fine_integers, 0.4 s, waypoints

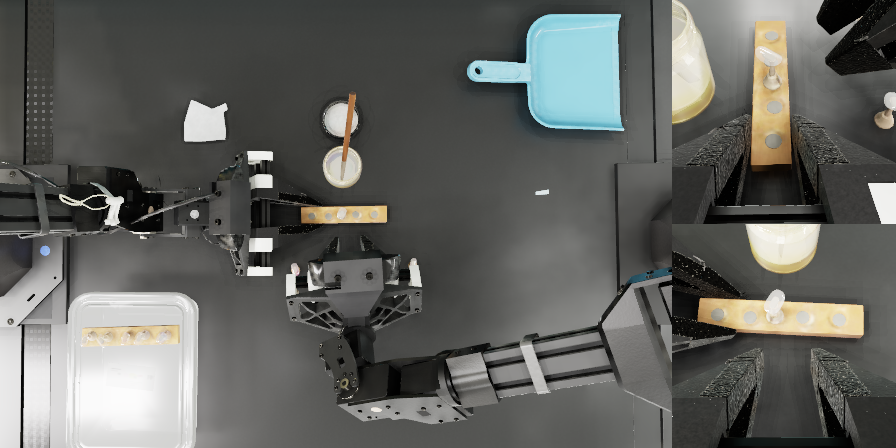R -1 -11 40, 72 4 -69, 6 -100 0, 28. L 37 35 13, -1 -92 -38, -100 1 1, 20. Camera 1 -4 778, 3 1 -100, -1 -100 -1
-110,-1123,3996,-28669,-895,-12292,2818,3738,3527,1275,14894,-14917,9873,2018

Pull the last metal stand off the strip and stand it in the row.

1292,-345,4620,-28576,-777,-12469,2832,3757,3527,1276,14903,-14909,9878,0
